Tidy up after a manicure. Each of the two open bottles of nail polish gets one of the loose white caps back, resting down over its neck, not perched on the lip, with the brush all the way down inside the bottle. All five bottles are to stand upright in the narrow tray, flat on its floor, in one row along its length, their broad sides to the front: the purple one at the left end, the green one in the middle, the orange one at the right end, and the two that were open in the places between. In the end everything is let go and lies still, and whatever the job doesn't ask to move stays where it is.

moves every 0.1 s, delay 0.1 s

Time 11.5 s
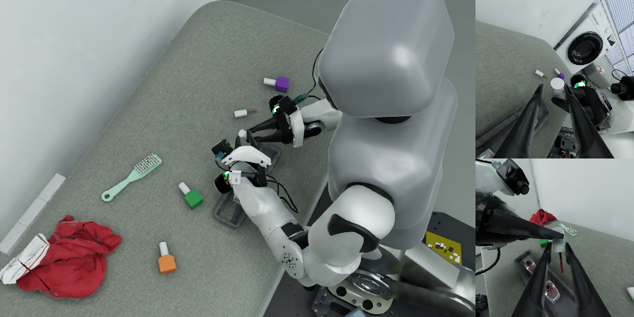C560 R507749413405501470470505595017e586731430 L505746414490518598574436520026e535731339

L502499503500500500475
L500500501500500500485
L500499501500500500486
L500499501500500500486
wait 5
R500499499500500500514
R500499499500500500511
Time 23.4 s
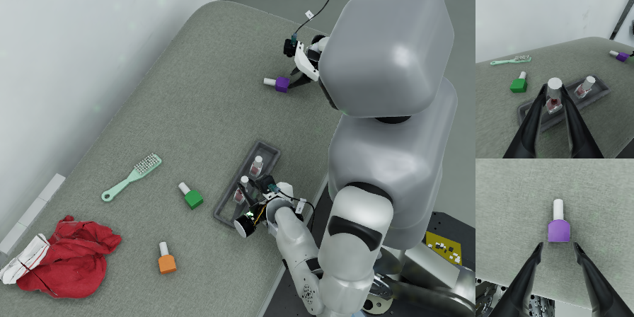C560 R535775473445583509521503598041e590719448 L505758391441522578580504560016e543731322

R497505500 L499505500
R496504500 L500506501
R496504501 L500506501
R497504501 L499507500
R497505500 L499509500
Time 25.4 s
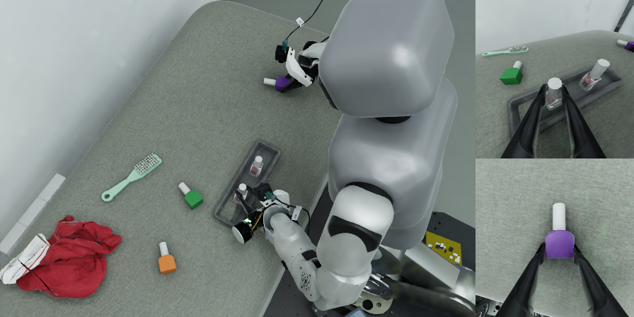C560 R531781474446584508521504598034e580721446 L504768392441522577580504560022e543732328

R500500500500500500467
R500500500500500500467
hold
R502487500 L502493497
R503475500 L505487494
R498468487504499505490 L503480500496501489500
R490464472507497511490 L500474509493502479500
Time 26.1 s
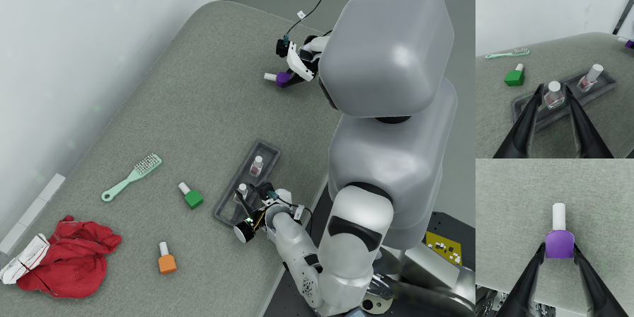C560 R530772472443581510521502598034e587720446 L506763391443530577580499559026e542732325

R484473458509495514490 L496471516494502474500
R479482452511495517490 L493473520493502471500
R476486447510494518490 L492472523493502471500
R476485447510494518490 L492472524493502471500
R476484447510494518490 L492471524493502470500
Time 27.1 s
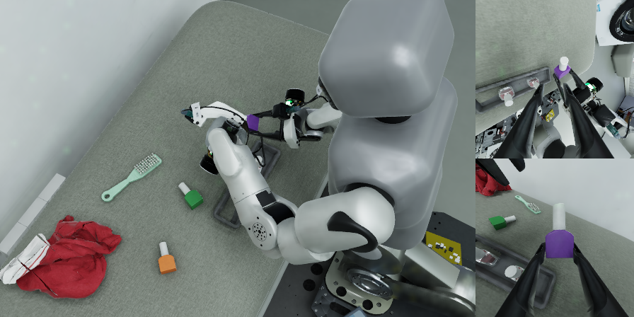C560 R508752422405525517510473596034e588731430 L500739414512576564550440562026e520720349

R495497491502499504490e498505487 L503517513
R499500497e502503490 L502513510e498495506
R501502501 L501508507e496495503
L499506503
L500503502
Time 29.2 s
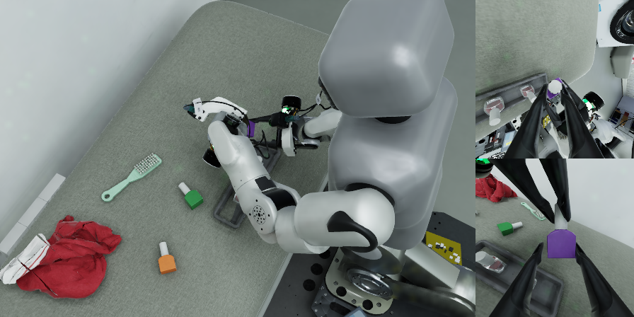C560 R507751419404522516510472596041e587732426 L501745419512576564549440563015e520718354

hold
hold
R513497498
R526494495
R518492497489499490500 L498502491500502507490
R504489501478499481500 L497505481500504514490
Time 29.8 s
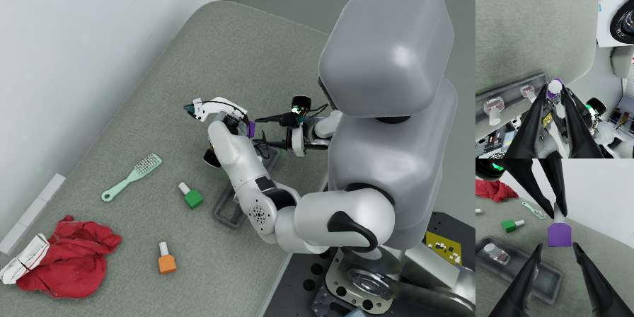C560 R513750418406530514508479597041e590732427 L501745418510577563552442562015e521720350

R494485504476499481500e490500505 L495509468501506523490
R489485505476499481500e480501504 L494510460501507529490
R488484505475500481500 L495512456501507531490
R487483505476499482500 L495511456501508531490
R487483505476499482500 L495512456500508531490e507495449
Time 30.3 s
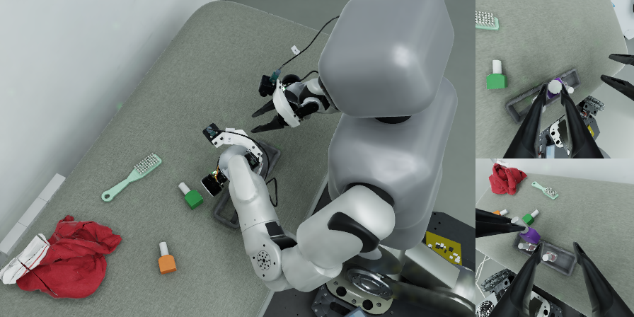C560 R509744420427567489506523597041e582730431 L498750397478573565582478552015e523724330

R488484505476500481500 L495511457501508531490
R488484505476499481500 L502521468500506520490
R487484505475499481500 L509532480500503509490
R488485505476500481500e470477517 L508531489500501504490
R489485504477500482500e474473520 L506527494
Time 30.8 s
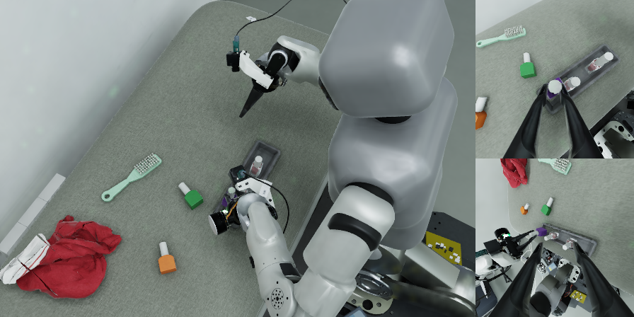C560 R504736421457576452521560577041e565724436 L500762383461562568589506545015e529724316

R492489506486500487500 L502519500
R495492503492499492500 L500515501
R498496500495499496500 L499509501
R499499502 L499505501
L498501501
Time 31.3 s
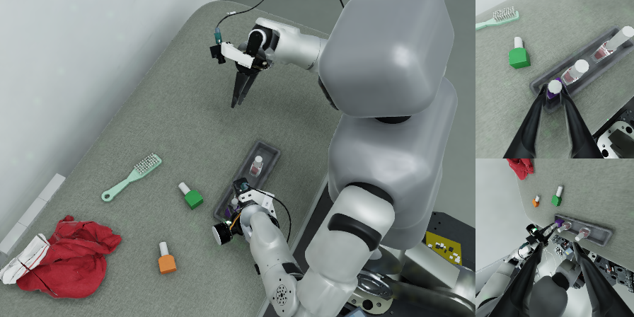C560 R502733423469574440530568567041e559717440 L500769383461562568589506545015e531726317

Re502496506
Re502496506
hold
hold
hold
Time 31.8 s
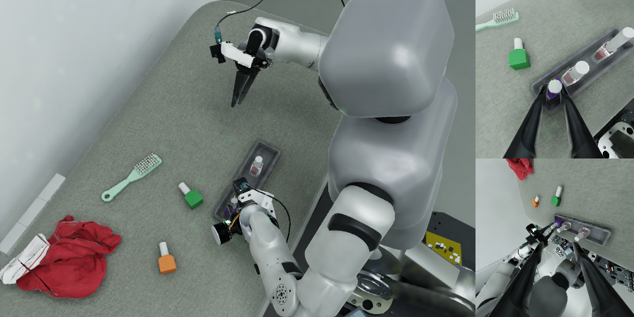C560 R502733423469574440530567567041e559716441 L500769383461562568589506545015e531726318

hold
hold
hold
hold
hold
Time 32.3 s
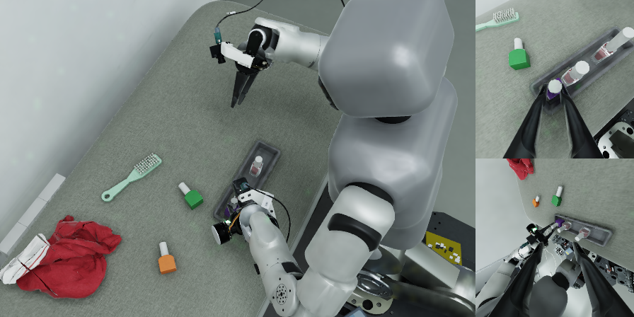C560 R502733423469574440530568567041e559716442 L500769383461562568589506545015e531726318

L500501500499499500527
L500501500499499500527
L500500500500500500520
hold
hold
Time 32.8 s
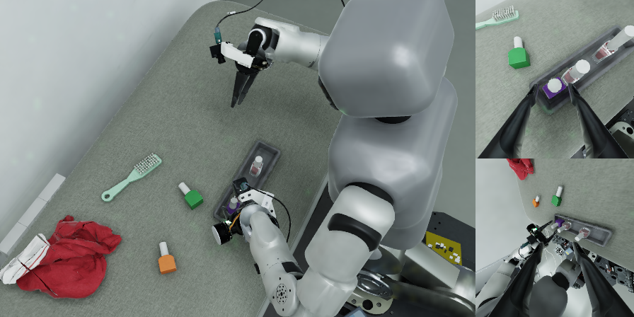C560 R502733423469574440530568567041e559716442 L500770383461562568589506545041e531726318

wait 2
L501491499
L502483497
L492482497496497496500
L482483499492493492500
L463501506487488488500
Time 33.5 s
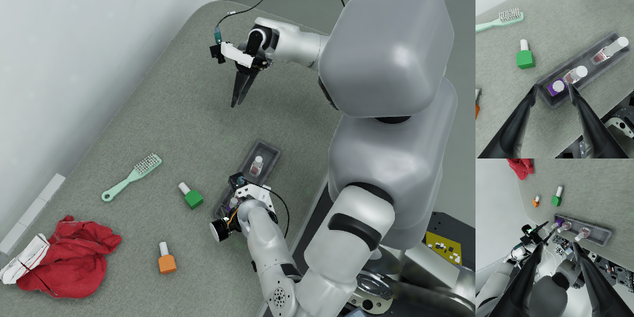C560 R502733423469574440530568567041e559716442 L497763382462569561587504550041e527724319

L450523510482485484500
L461518510487489488500
L475510508493493493500
L489505504497497497500
L498500502
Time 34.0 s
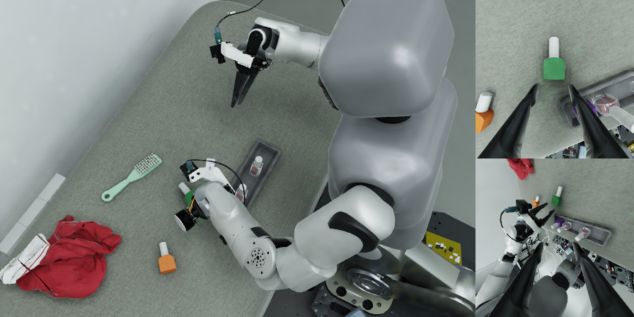C560 R502733423469574440530568567041e559716442 L480771384468586539577500564041e519722334

hold
hold
L500503502
L499506503
L497509505
L496511506
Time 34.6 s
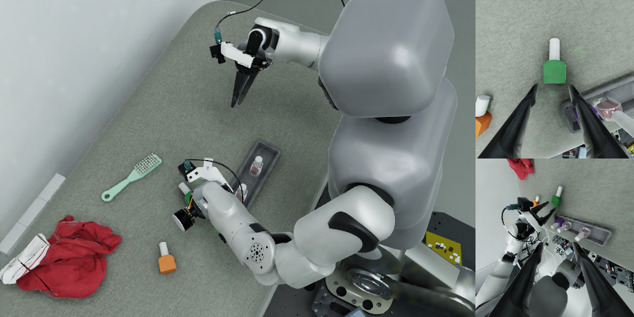C560 R502733423469574440530568567041e559716442 L479774385468586539577500564041e519722337

L496512506
L496512506
L498508505
L499504504
L499502502
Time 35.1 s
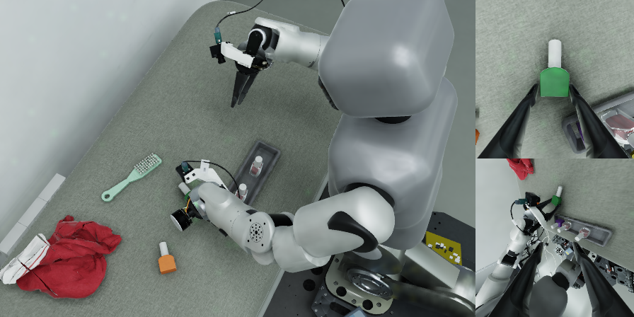C560 R502733423469574440530568567041e559716442 L478779388468586539577500564041e519721345

hold
hold
hold
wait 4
R500500500500500500485 L500500500500500500460
R500500500500500500485 L500500500500500500460
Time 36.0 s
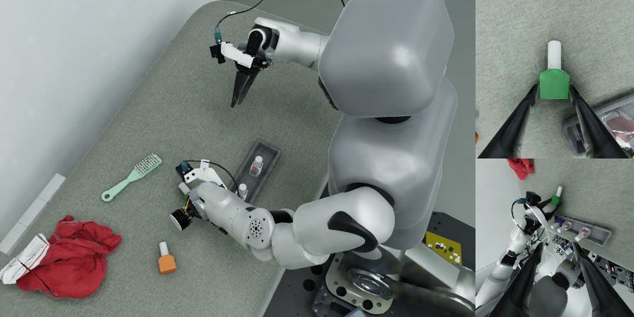C560 R502733423469574440530568567038e559716442 L477779388468586539577500564037e519721346

R500500500500500500493 L500500500500500500468
L500500500500500500468
L500500500500500500468
hold
R494505489501502498500 L501486499
R489510479503503497500 L502472498
R483519465504503496500 L510465501503500510490
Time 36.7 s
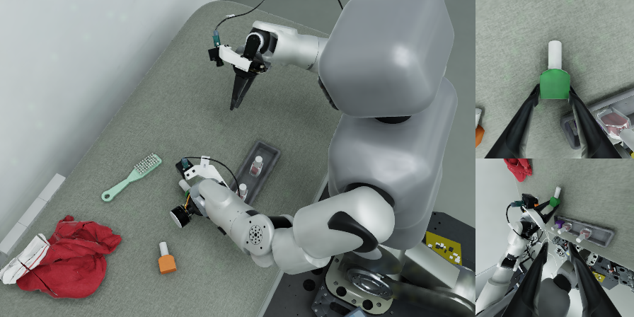C560 R500735420469575442533566567027e557716440 L478774388468586539577500563034e519721342

R478526457504504495500 L518463507506500521490
R484522468502501497500e484499481 L526471511507501528490
R492516483e492498491 L527479514508500531490
R495513491 L528483515508501530490
R496511490 L527483515508501528490
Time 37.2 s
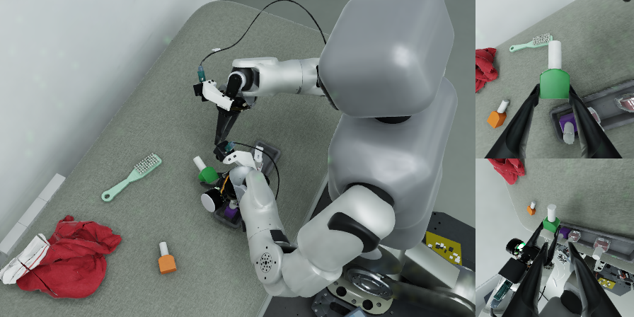C560 R493746406470579447539561569027e551717431 L487758394432557547570529565034e525726331

R497508493 L520488511505501520490e524512506
R498506495 L513494507503501512490e523511505
R499503497 L506499501502499504490
hold
hold
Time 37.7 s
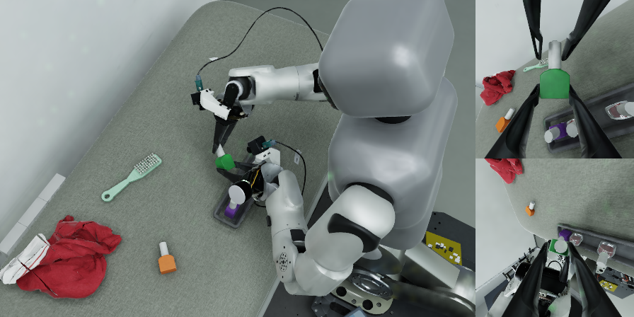C560 R492749404470579447539561569027e550717428 L495753398421533551561543567034e533730333

hold
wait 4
R500500500500500500474
R500500500500500500474
R500499499499500500486
R500499499499500500486
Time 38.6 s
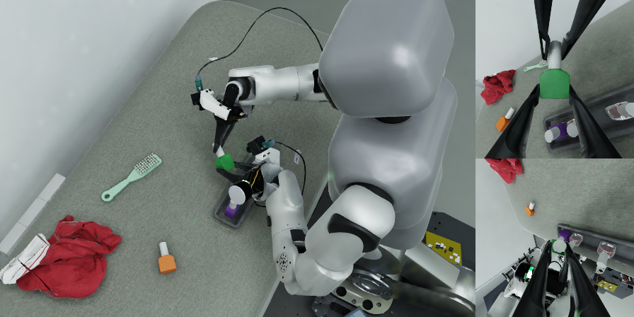C560 R491749404470579447539561569016e549717428 L495753398420533550560543567034e533730333

R500499499499500500486
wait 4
L500501500500500500514
L500501500500500500509
L500501500500500500507
hold
hold
hold
L510496494
L519492487
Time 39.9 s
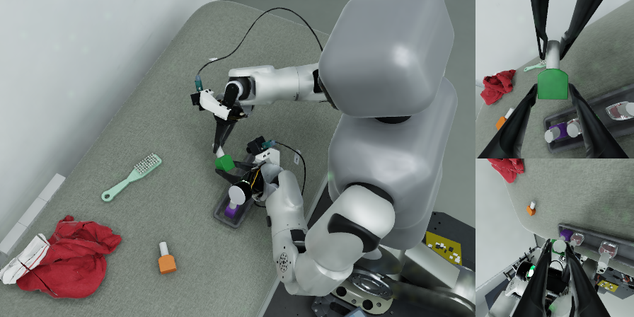C560 R491749403470579446539562568016e550718428 L495753397420533551560543567041e533730332

R503502500506500504490 L504501471496502494500
R506503500512500507490 L487511458492504488500e503493463
R512505498519499512490 L474514454490503487500e500489465
R515506497525498516490 L470518455490503486500
R517507496526498516490 L467516456491504487500
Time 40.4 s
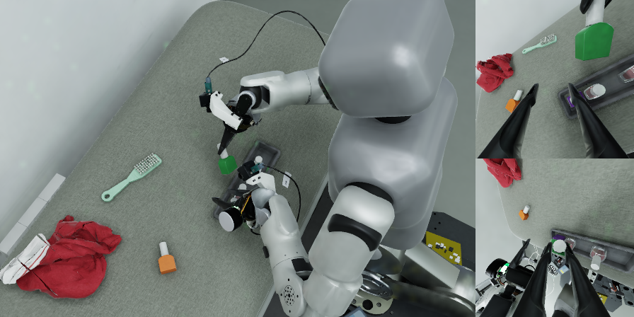C560 R495750403455584469528546584016e557723429 L491758377434556550574536557041e533726317

R516506496526498517490 L466516455490504487500
R517506494524498516490 L466516456490504487500
R517506494524498516490 L465516456490504487500
R517509493524498516490 L467515457490503487500
R518512492523498515490 L468514459491503488500
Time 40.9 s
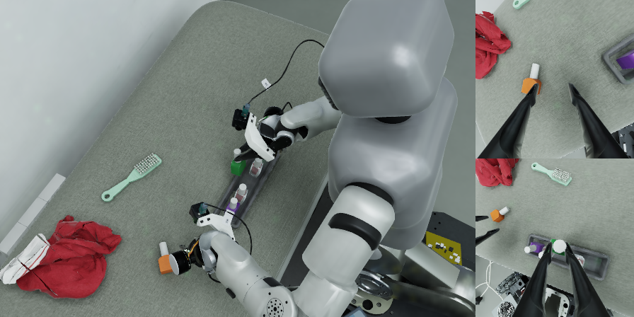C560 R503753402428569508517507598016e570731424 L475768354457580543587522545041e524718311

R516521492512499508490 L476509471494502492500
R513530493 L485505483496501495500
R509523495e515505480 L493502493498501498500
R506515496e513504480 L497499499
R503508498
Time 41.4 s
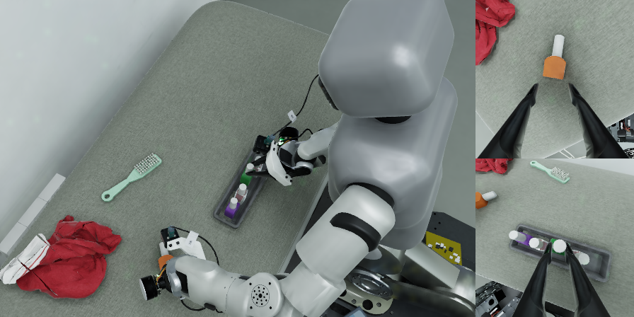C560 R509763400423562514516498599016e579734417 L468772344466586538589517541041e519715315

R501502499
hold
hold
R500502500 L498503501
R500504500 L497506502
R500508500500500501490 L497509505
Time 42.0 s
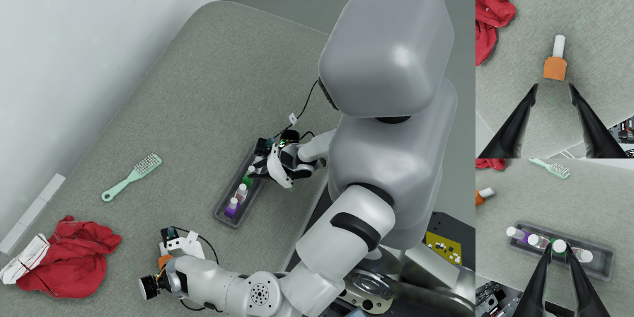C560 R509764400423562514516497599016e580735415 L468772345466586538589517541041e518716316

R499510500e504501487 L496511506
R500510500e503501487 L495512506
R501510500 L495511506
R500507500 L497508505
R499504500 L498505504
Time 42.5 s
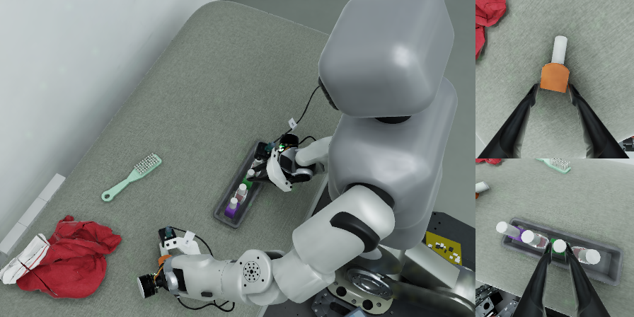C560 R509769400422562514516497599016e581735411 L466778347466586538589517541041e515717326

L498502502
hold
hold
hold
hold
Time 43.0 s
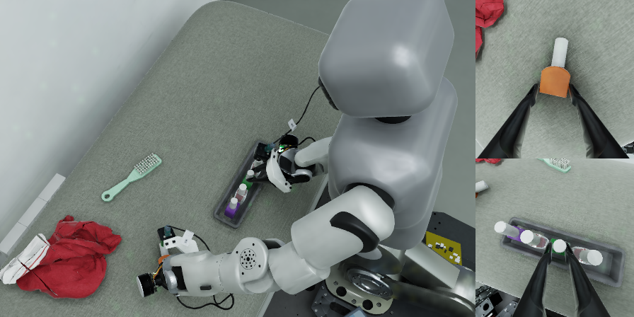C560 R509769400422561514516498599016e580735411 L465779348466586538589517541041e514717331

R500501500500500500514 L500500500500500500460
R500501500500500500512 L500500500500500500460
R500500500500500500508 L500500500500500500464
L500500500500500500464
L500500500500500500464
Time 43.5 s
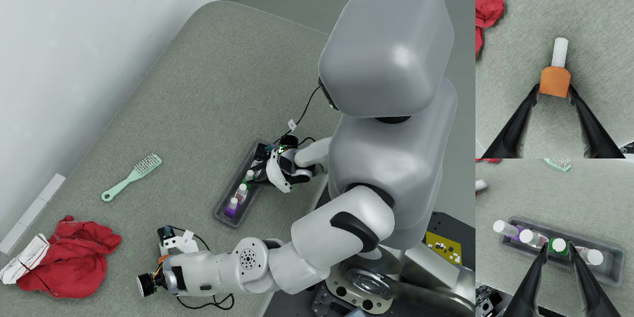C560 R509770400422562514516498599027e581735411 L465779348466586538589517541037e515717329

hold
R503493499 L501487499
R505486498 L502474498
R503480499493499497500 L511464509505498506490e516496450
R498473501485499495500 L520461524509497511490
R489472504479500493500 L530469540513497515490e523505475
R483475505474499491500e481498502 L534476549515496519490
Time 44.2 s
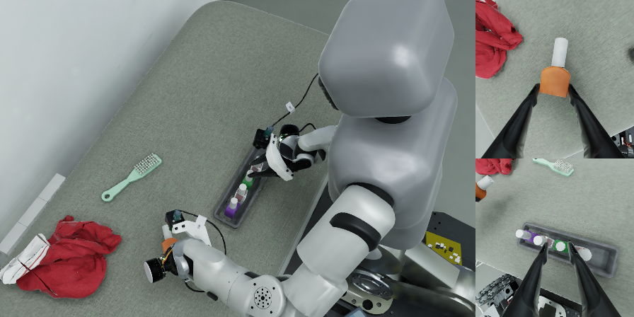C560 R509760399427568502515513598027e580734414 L470765356455578544586524546037e521717314

R480474505472500492500e475496502 L535484549515496518490
R480474506472501491500 L533485550515496517490
R480474506473500491500 L531485548515497517490
R480474505473499491500 L530485546515497517490
R479482501475500491500 L522490533510497511490
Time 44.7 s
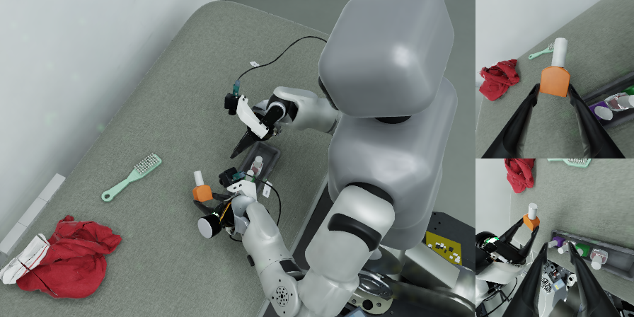C560 R499747401442572463521557579027e567732416 L486755382428541556569539561037e531726319

R476488498477500492500e472484512 L514494521506498506490
R482499494487500496500e482488511 L506497509503499503490
R489508495 L502500502e510504503
R493511491 Le510504502
R492510491
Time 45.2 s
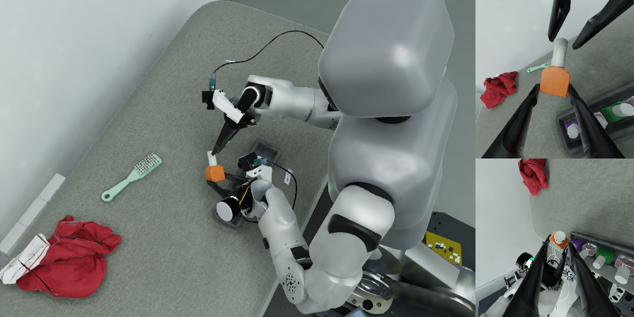C560 R490745399448565445527573562027e557726418 L490752390424530557564540565037e536730325

R494507494
R497504496e497497506
R499503498e499498508
R500503502
hold
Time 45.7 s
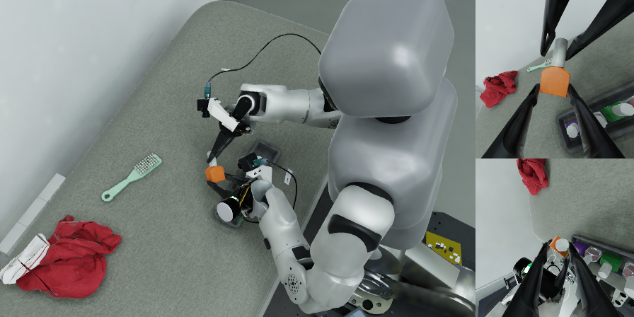C560 R488747396448565445527574562027e555725418 L490752390423530557564540565037e537730326

hold
hold
R500501501501500499474
R500500500501500499474
R500499499500500500486
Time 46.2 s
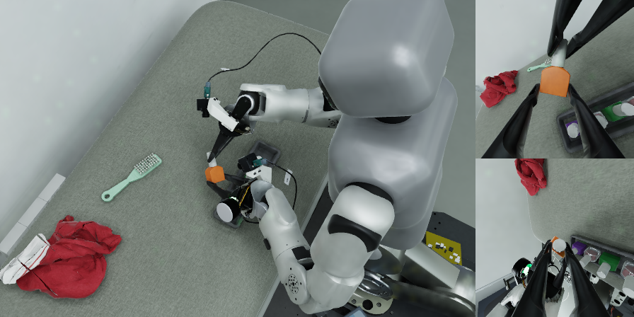C560 R488748397448566446528573563016e555725418 L490753390423530557564540566037e537731326

R500500500500500500486
R500500500500500500486
R500500499
R501500499
R500500500
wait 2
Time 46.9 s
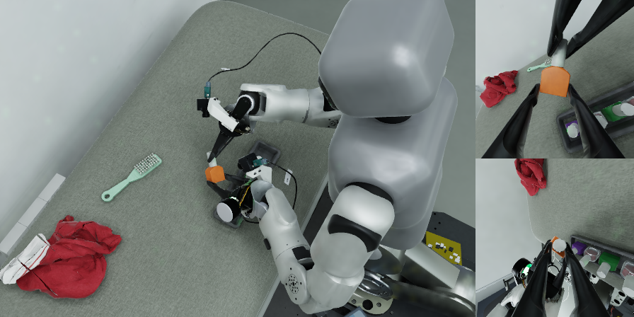C560 R488748397448566446528573563016e555725418 L490753390423530557564540566037e537731326

hold
hold
L500500500500500500514
L500500500500500500506
hold
hold
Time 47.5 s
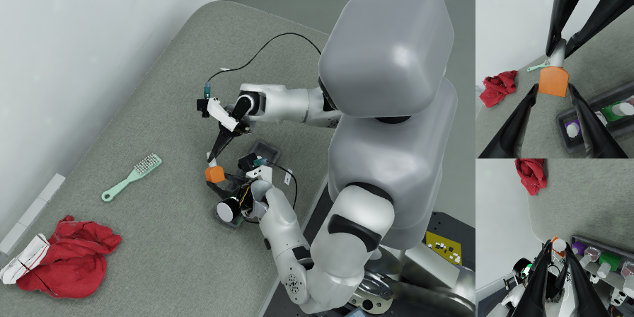C560 R488748397448566446528573563016e555725419 L491753390424531557564540565040e537730325

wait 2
L509496493
L518492485
R507501505506498503490 L512493468
R513503509511496506490 L502493455
R521507516519494510490 L497495463e511488471
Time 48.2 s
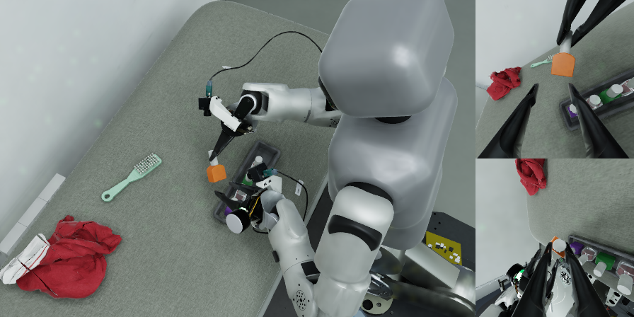C560 R490748399446568450522569569016e559726421 L495749378423530557564539566041e540728316

R527507521525492513490e532509525 L496498477e510493484
R530508522526491513490e535506527 L497499488
R530508522527491514490 L499499497
R529508521526492514490
R529508520525492513490
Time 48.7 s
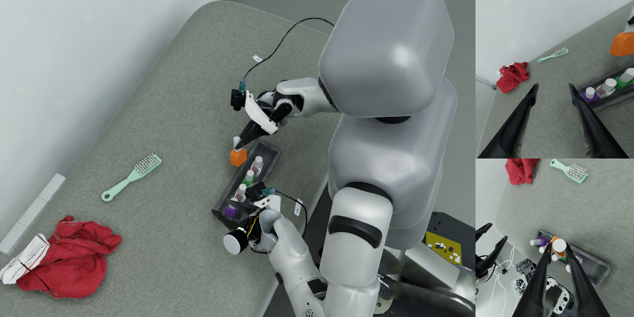C560 R503751409434570472497534594016e573729431 L494749372423531556564540565041e543725309

R531509520526491513490
R532511520526491513490
R525521509515495506490
R517531498505498501490
R510529497
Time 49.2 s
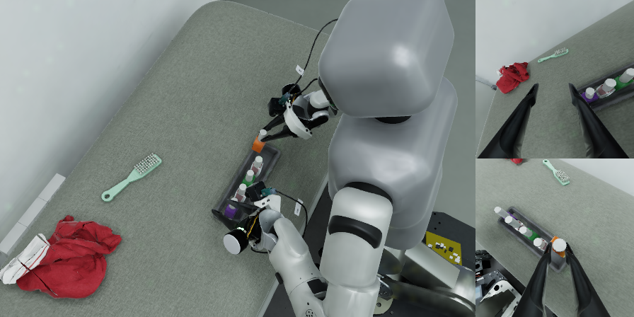C560 R516758418422562489481494598016e589727438 L494749372423531557564540566041e543725309

R507525497 Le505502501
R503519498 Le505502502
R501515499
R500509500
R499505500
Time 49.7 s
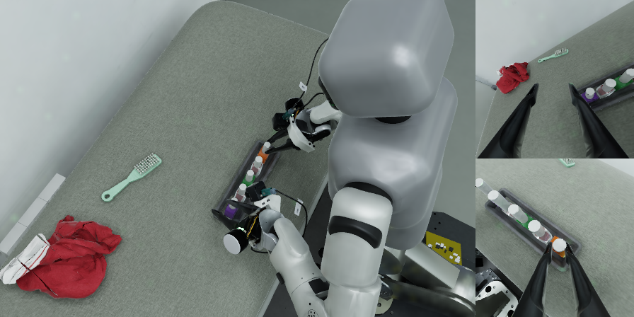C560 R518769417422562489481494598016e590728435 L494749372423531557564540566041e544725309

R499502500
hold
hold
hold
R500500499500500500514
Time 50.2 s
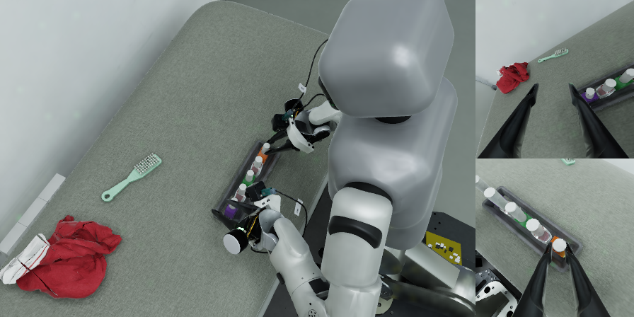C560 R518770417422562489481493598016e589729435 L494749372423531557564540565041e544726310

R500500499500500500512
R500500500500500500508
hold
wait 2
R504491500
R508483500
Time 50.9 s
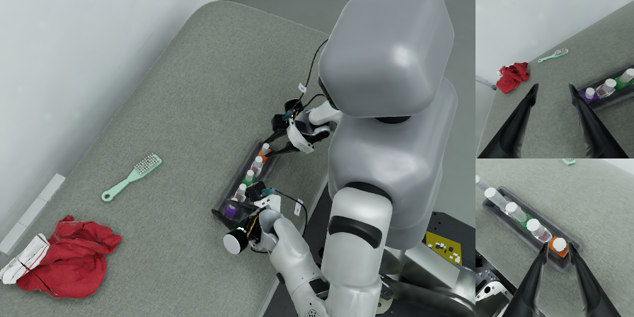C560 R518769417422562489481493598027e590728435 L494749372423531557564540565041e544726310

R519468501
R528453502
R524462501
R517476500
R509489501
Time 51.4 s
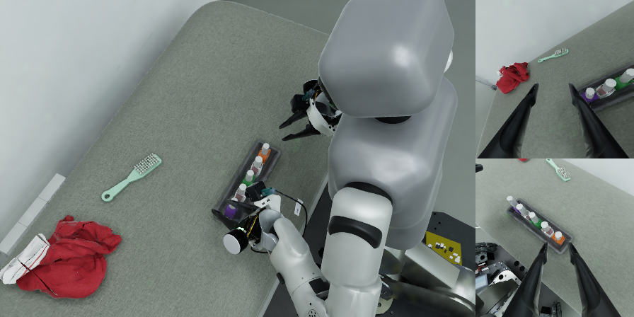C560 R528751418422562489481493598027e599721442 L494749372423531557564540565041e544726310

R503498501
hold
hold
hold
hold
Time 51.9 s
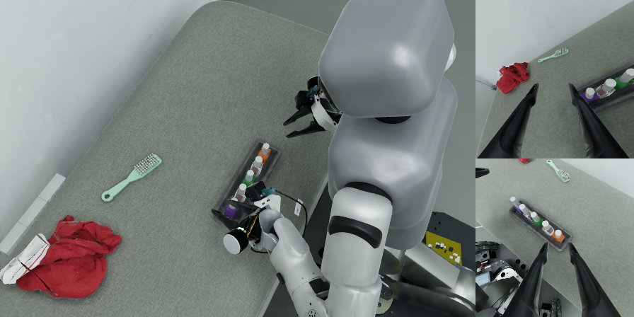C560 R529749418422562489481493598027e600719443 L494749372423531557564540565041e544726310

hold
hold
hold
hold
hold
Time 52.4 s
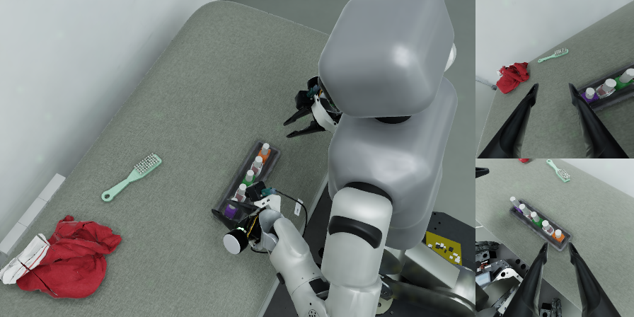C560 R529749418422562489481493598027e600719444 L494749372423531557564540565041e544726310

hold
hold
hold
hold
hold
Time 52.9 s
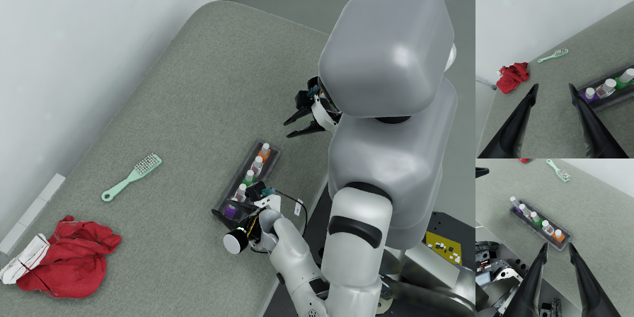C560 R529749418422562489481493598027e600719444 L494749372423531557564540565041e544726310

done
